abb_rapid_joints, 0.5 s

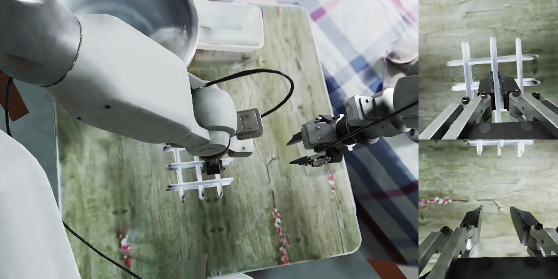R joints 53 47 -129 112 54 -13 -22, 334 -181 117, -2 26 -97, 100 9 0, 40. L joints -30 -72 106 -104 -83 28 -4, 332 -20 57, 2 -26 -97, -100 -8 0, 7. Camera 151 197 848, 27 -26 -93, -7 -97 25
T_ROB_R: MoveAbsJ [53.4,47.2,-129.5,112.1,54.3,-12.8,-21.7], vmax, fine, tool0;
T_ROB_R: g_MoveTo 39.6;
T_ROB_L: MoveAbsJ [-29.9,-71.9,106.1,-104.2,-82.6,28.3,-3.7], vmax, fine, tool0;
T_ROB_L: g_MoveTo 6.9;

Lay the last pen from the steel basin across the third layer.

T_ROB_R: g_MoveTo 39.8;
T_ROB_L: MoveAbsJ [-29.0,-74.1,108.7,-102.0,-83.0,25.2,-4.1], vmax, fine, tool0;
T_ROB_L: g_MoveTo 0.0;
